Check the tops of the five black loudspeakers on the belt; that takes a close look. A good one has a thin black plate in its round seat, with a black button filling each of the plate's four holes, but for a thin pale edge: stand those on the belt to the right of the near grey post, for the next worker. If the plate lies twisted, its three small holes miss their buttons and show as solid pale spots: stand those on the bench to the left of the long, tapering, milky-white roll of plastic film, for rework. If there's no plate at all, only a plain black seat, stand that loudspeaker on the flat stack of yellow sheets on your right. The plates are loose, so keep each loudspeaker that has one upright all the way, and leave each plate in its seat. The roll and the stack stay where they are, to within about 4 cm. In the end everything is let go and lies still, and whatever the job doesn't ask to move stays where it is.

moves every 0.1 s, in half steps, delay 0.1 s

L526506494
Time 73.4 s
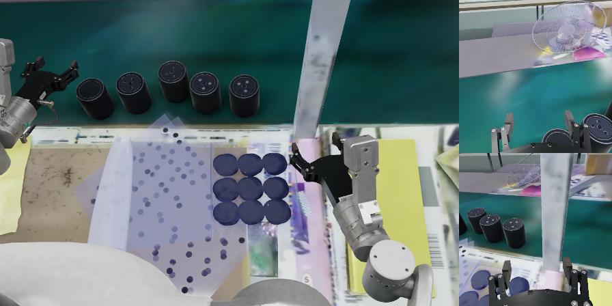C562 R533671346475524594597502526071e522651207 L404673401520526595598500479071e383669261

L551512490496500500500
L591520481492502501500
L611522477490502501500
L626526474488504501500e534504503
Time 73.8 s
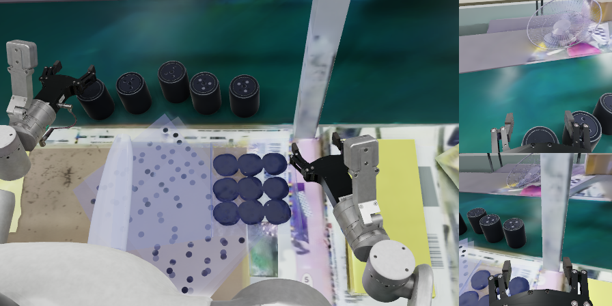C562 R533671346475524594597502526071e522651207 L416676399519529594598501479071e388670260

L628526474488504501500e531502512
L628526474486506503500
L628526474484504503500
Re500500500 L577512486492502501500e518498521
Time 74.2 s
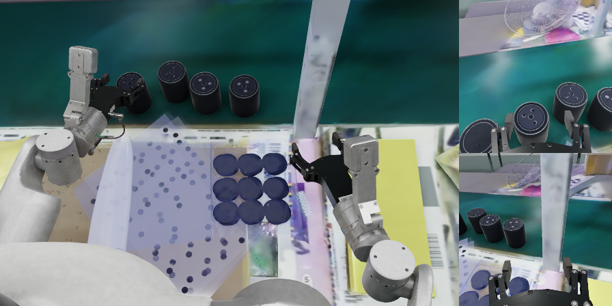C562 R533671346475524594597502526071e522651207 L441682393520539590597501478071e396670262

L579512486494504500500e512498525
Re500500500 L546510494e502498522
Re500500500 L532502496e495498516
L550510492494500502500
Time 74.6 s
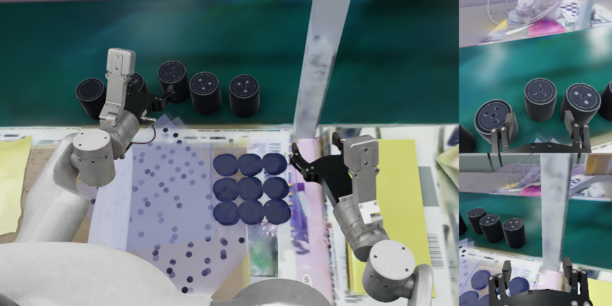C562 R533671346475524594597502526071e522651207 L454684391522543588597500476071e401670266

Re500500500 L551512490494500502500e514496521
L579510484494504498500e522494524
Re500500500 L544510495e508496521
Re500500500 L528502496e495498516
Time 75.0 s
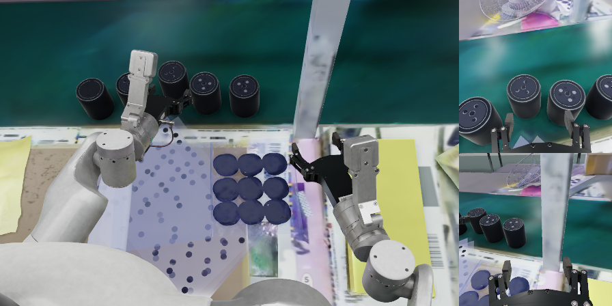C562 R533671346475524594597502526071e522651207 L464687389521547586597500476071e403669270

L544508493496500502500
L567514487
Re500500500 L551506490e510494525
L534506493498500502500e496494530
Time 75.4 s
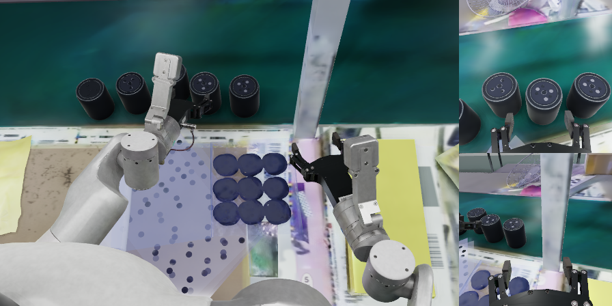C562 R533671346475524594597502526071e522651207 L474689387522549584597499476071e407668272

L518502501
L514498499
hold
hold
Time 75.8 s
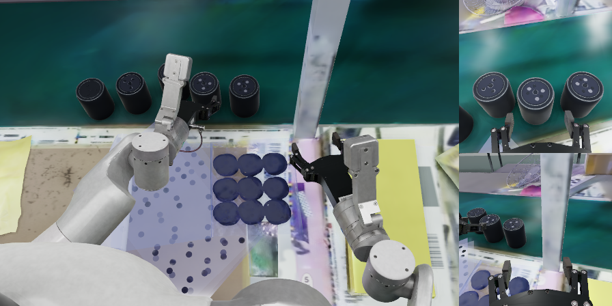C562 R533671346475524594597502526071e522651207 L477689386521550584597500476071e407667276

hold
L504516520
L505532538
L506538550e494484555
L508536556e495478563
L504524552
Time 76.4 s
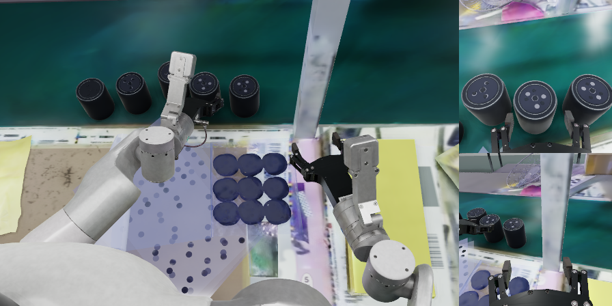C562 R533671346475524594597502526071e522651207 L478696394521550584597499476071e407665282

L509520537
L512514525
L506510520e493484535
L503504512500500498480e488488527
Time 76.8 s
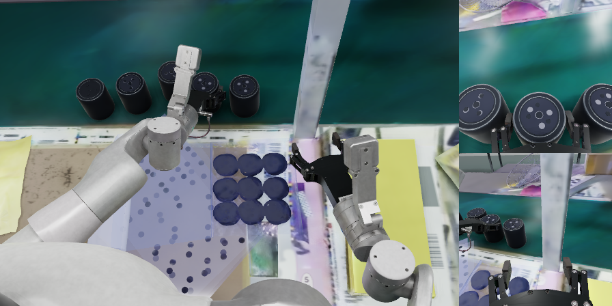C562 R533671346475524594597502526071e522651207 L480700401521550584597500476071e409662290

L499498508502502502480
L500498502500502502482
L500500502500500500482
L500500500500500500482
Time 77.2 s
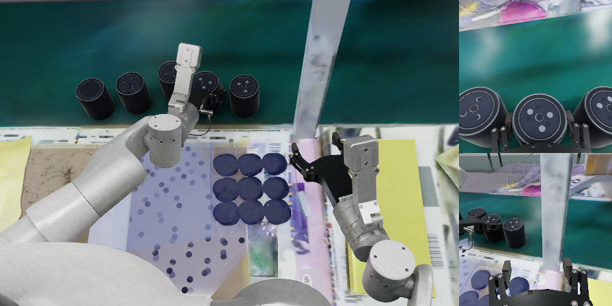C562 R533671346475524594597502526071e522651207 L480700402521550584597500475070e407660293

L500488500
L500476500
L498450496
L497432492e475496512
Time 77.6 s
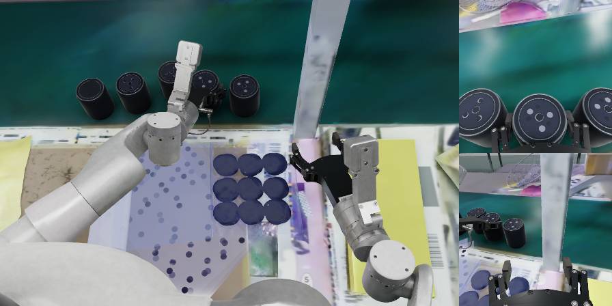C562 R533671346475524594597502526071e522651207 L480697401521551584597501475070e407660293

L500452494e479496512
L500478502
L500496500
hold
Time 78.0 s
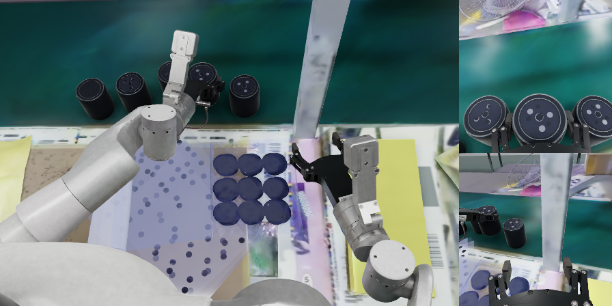C562 R533671346475524594597502526071e522651207 L479690400521550584597500475070e404660294

L502496500
L502496500
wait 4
L490492477
L478486454
L449486436500496500490
L424484428500492500490
L401484440498490498490e416516450
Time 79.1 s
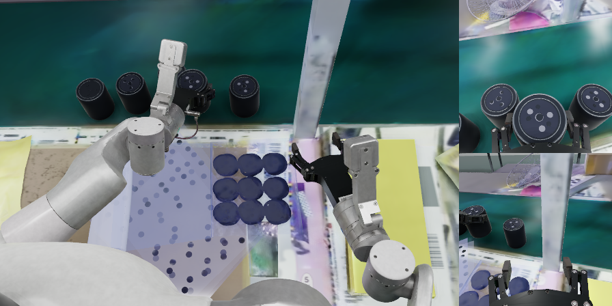C562 R533671346475524594597502526071e522651207 L472686391519549585597501477070e397664287

L388484455498490498490e412508455
L379482471500490502490
L380486475500488500490
L376488480500486500490
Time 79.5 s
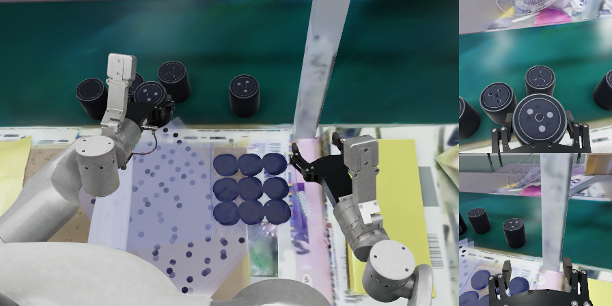C562 R533671346475524594597502526071e522651207 L450682382514549586599500484070e380665277

L376492478500486500490
L376498478500486500490
L376504476498486500490e437480435
L378518474498488500490e438474431
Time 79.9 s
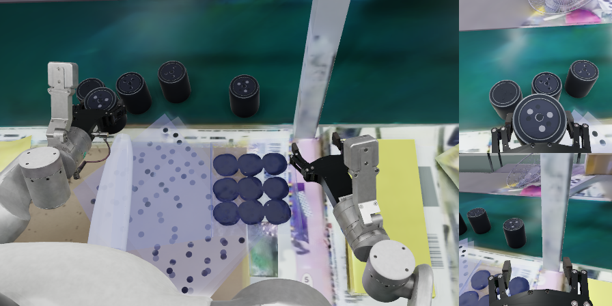C562 R533671346475524594597502526071e522651207 L425680378505549587600500494070e366662267

L379530471498488500490
L388550475498490500490
L398562478500492500490
L426570482498494502490
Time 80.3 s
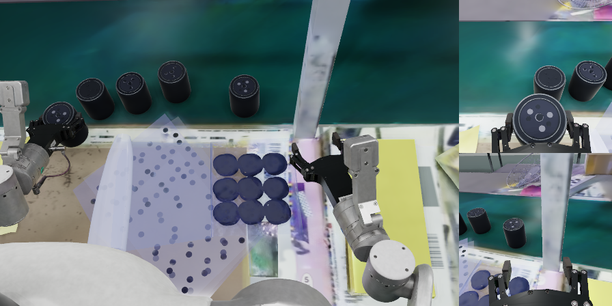C562 R533671346475524594597502526071e522651207 L403687373500549587600499501070e354656255

L453566488
L480548496
L490534497
L498516498500500500514
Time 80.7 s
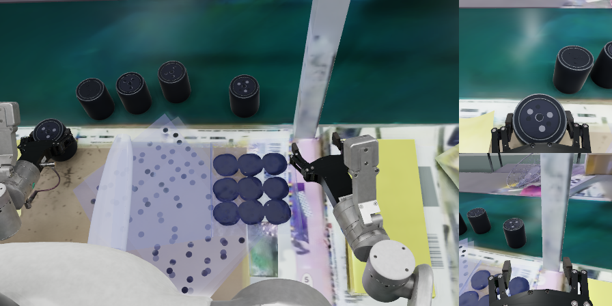C562 R533671346475524594597502526071e522651207 L395697371498549587600500503070e350653250

L498508498
L498504500
L498506498
L498506498
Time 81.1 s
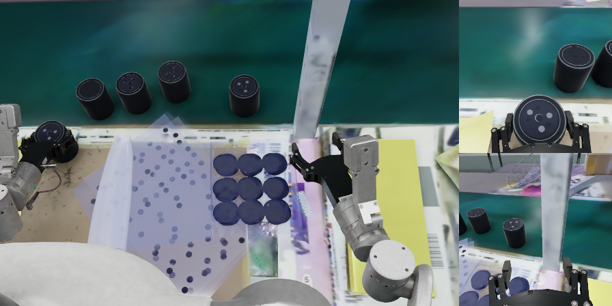C562 R533671346475524594597502526071e522651207 L395698372498549587600500503070e351653250

L498506498
L498504498
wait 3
R479506516500500498500 L499492492
R458512531498500496500 L499482486
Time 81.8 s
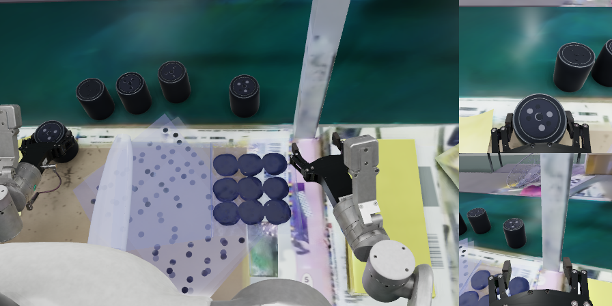C562 R532672346475524594597501525071e522652208 L395698371498549587600500503070e350653249

R430514552496498496500 L502468470502500502500
R413518565494498498500 L501458456506500502500
R399516574494496498500 L503460432514500501500
R400518576492496499500 L503466415518500501500
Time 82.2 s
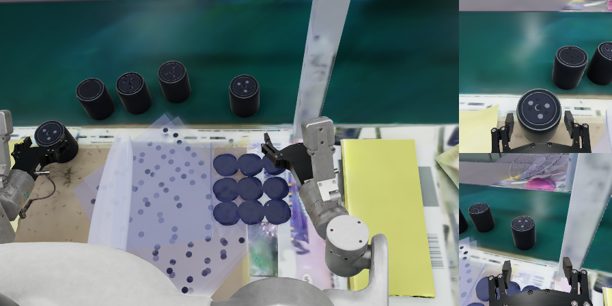C562 R518677356476530592597499526071e521657215 L394691364497545589600500503070e348649244

R400518578490496499500 L506486421514502501500
R400518578490496499500 L507496437512502501500
R398516578490496499500 L503502466
R398516578490496497500 L505504486
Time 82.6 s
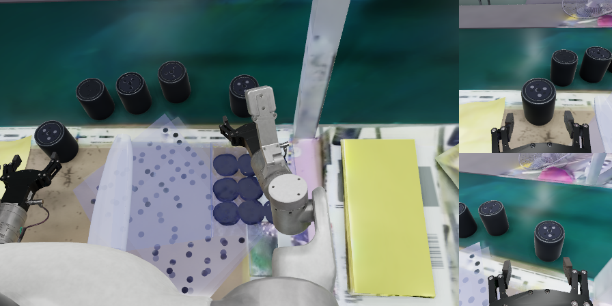C562 R498683371474539588596500528071e518665232 L395688351497535594600500503070e344642235

R398514580492496497500
R398516580492498499500e472514606
R402516576492498499500e474506602
R405516574492496497500
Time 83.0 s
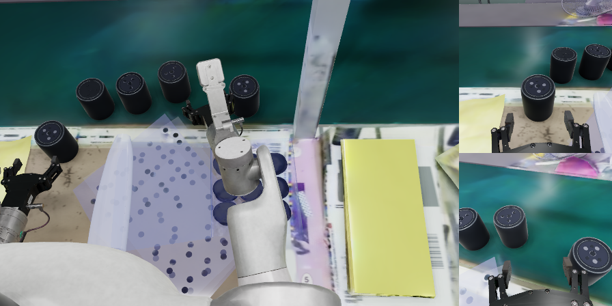C562 R478689386474547585596500529071e511669251 L395688350497535594600500503070e344642234

R424510560
R441504545
R472502522e503496532
R489498507e515498517
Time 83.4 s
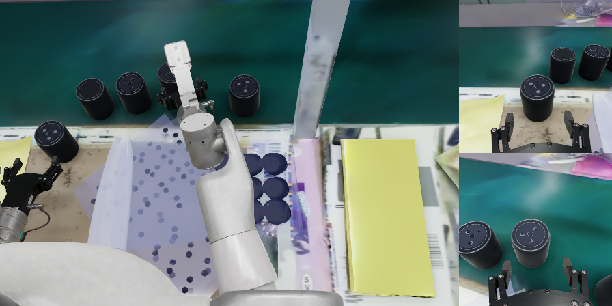C562 R465691396473550583595500530071e505669264 L395688350497535594600500503070e344642234

R506500504
hold
hold
hold
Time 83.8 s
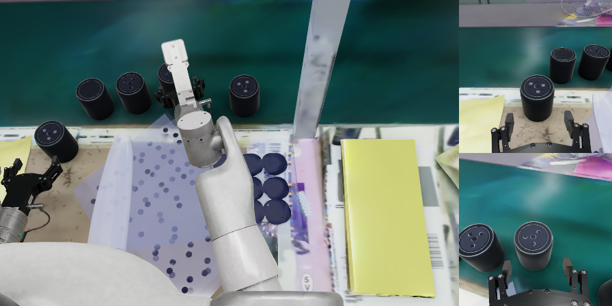C562 R464691396474549583595500530071e507669266 L395688350497535594600500503070e344642234

R491512519
R483522539
R478524550
R478524554e505484562
R483520543e514484555
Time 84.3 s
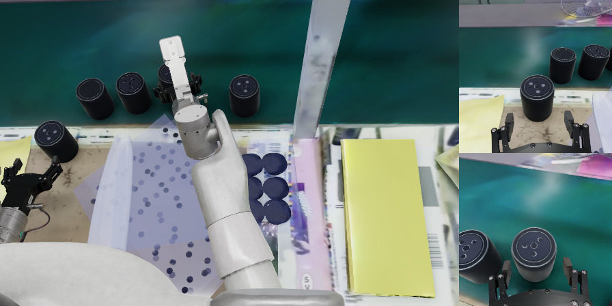C562 R461696404473550583595501530071e505667272 L395688350497535594600500503070e344642234

R495516537
R496512528
R492510521
R495504510498500500480e510492519
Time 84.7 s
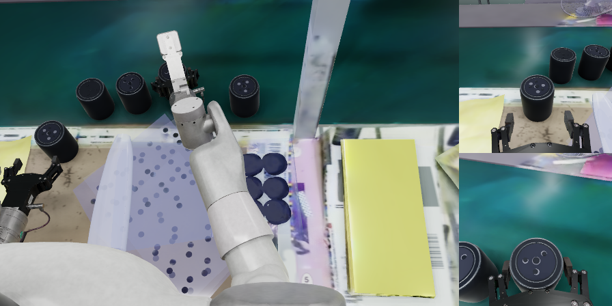C562 R460700410474549583595500530071e507665280 L395688350497535594600500503070e344642234

R496500504498500500480e513494511
R502498502500498498482
R502498502500500500482
R502498502500500500482
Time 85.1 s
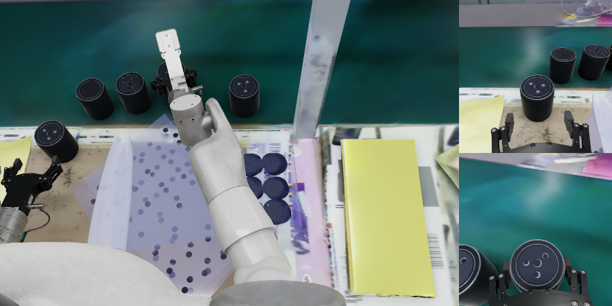C562 R459700411473550582595500531069e508664282 L395688350497535594600500503070e344642234

R502486500
R502474500
R502448498
R501432492
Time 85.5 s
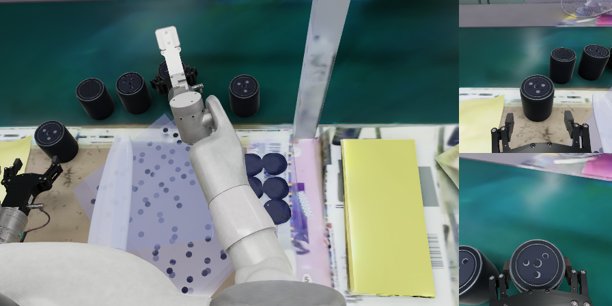C562 R459698411474551582595500531069e508664282 L395688350497535594600500503070e344642234

R502450496e520498502
R500480498e518498505
R502494502
R498490502
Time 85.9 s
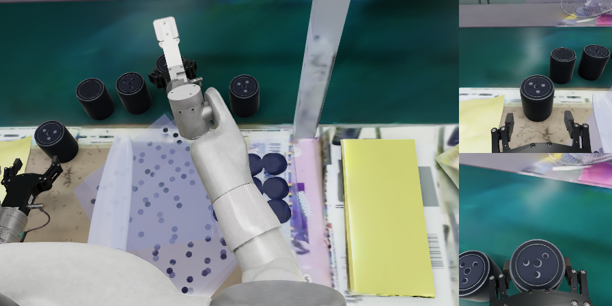C562 R460691409474551582595500531069e511664282 L395688350497535594600500503070e344642234

R496492502
R496492502
R498494502
R498496502
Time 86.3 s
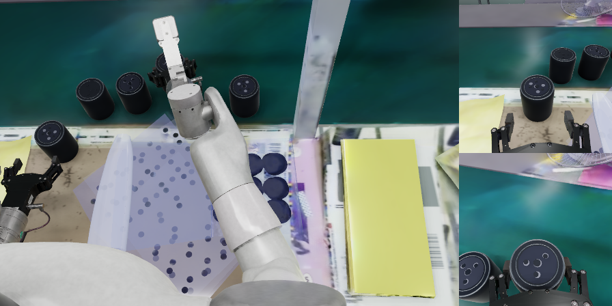C562 R460691410474551582595500531069e511664282 L395688350497535594600500503070e344642234

hold
hold
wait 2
R516498477
R535496455500502500490
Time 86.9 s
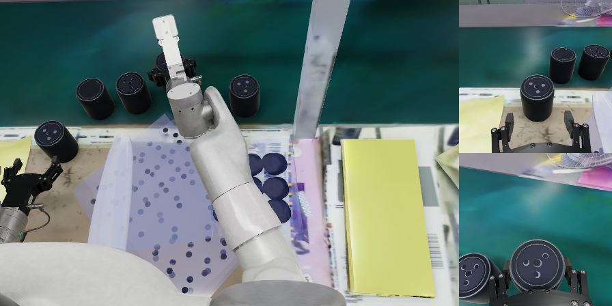C562 R460690409473550582595500531069e512664281 L395688350497535594600500503070e344642234

R564502427500508498490
R579504410498512498490
R589508401498514498490
R591506401498516500490
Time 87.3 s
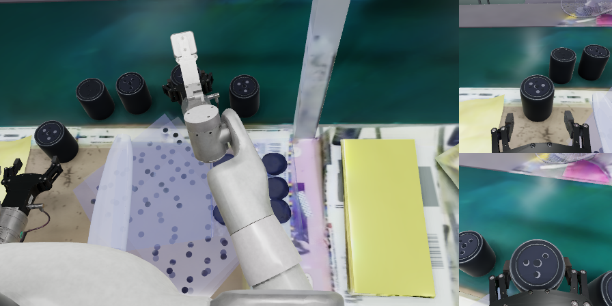C562 R472687395478549584597500525069e518667267 L395688350497535594600500503070e344642234

R597508402496518500490
R599506406496518498490
R606506413498520498490
R608504419498520498490
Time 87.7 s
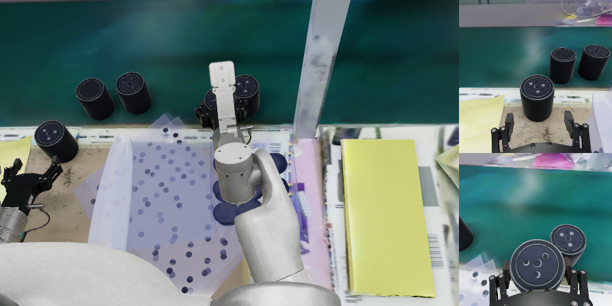C562 R491686378488549586599500513069e525667246 L395688350497535594600500503070e344642234

R610504423496522498490
R610500425498524498490
R615500431498524498490
R619502436498522498490
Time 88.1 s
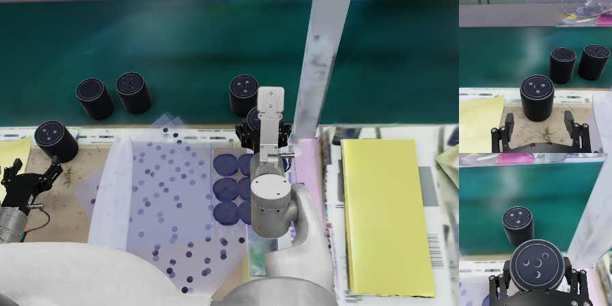C562 R513685364502549587600501497069e528662229 L395688350497535594600500503070e344642234

R625502456498522498490
R626504472498524498490
R630498494498524498490
R629496508498522500490
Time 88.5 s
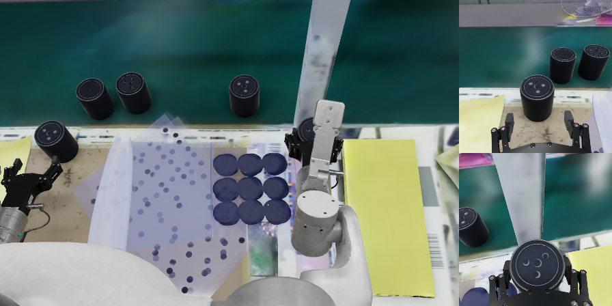C562 R538684356517550585598500481069e529658221 L395688350497535594600500503070e344642234

R623490534500522498490
R619488555500522498490
R604494578502520500490
R599502591502520498490
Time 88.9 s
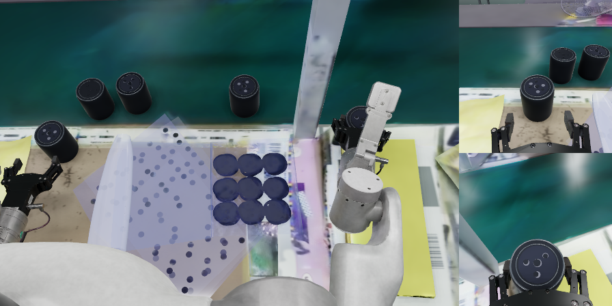C562 R562684364529551581594500466069e531662232 L395688350497535594600500503070e344642234

R588514597500518498490
R582518600502516498490
R578526598502514500490
R576536596500514500490
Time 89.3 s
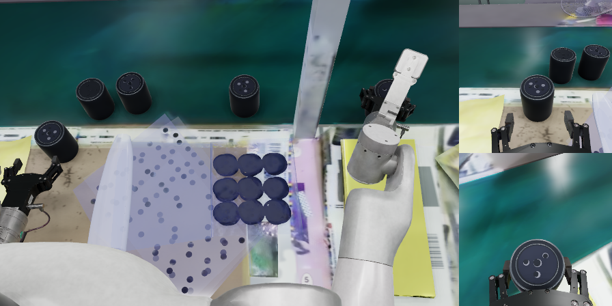C562 R579689383539550577589500455069e535664253 L395688350497535594600500503070e344642234

R556538576500510500490
R538538553
R520534525
R510526505
